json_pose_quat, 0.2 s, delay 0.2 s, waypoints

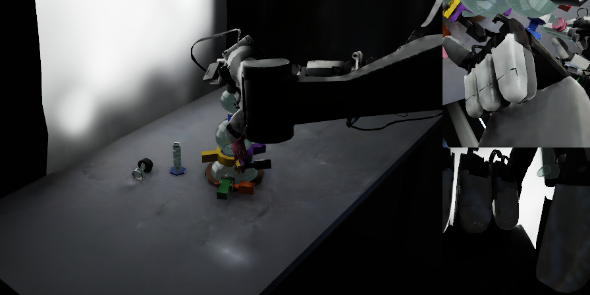R 396 -98 128, 26 94 -21, -97 26 -2, 15, tips 43 94 67, 45 52 72, 27 74 5, 40 74 -9, 51 73 -27. L 388 146 157, -7 31 -95, 2 -95 -32, 14, tips 36 -92 67, 35 -52 68, 12 -75 5, 24 -76 -10, 38 -77 -26. Camera -248 942 737, 56 -66 -51, -76 -65 0
{"right": {"position": [0.396, -0.098, 0.128], "rotation": [0.503, -0.480, 0.613, 0.375], "gripper": 0.015, "thumb": [0.043, 0.094, 0.067], "index": [0.045, 0.052, 0.072], "middle": [0.027, 0.074, 0.005], "ring": [0.040, 0.074, -0.009], "little": [0.051, 0.073, -0.027]}, "left": {"position": [0.388, 0.146, 0.157], "rotation": [0.160, -0.986, -0.017, 0.033], "gripper": 0.014, "thumb": [0.036, -0.092, 0.067], "index": [0.035, -0.052, 0.068], "middle": [0.012, -0.075, 0.005], "ring": [0.024, -0.076, -0.010], "little": [0.038, -0.077, -0.026]}}

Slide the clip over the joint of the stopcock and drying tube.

{"right": {"position": [0.396, -0.097, 0.128], "rotation": [0.501, -0.480, 0.615, 0.374], "gripper": 0.000, "thumb": [0.044, 0.094, 0.067]}, "left": {"position": [0.388, 0.146, 0.158], "rotation": [0.166, -0.985, -0.014, 0.038], "gripper": 0.000, "thumb": [0.036, -0.093, 0.067]}}
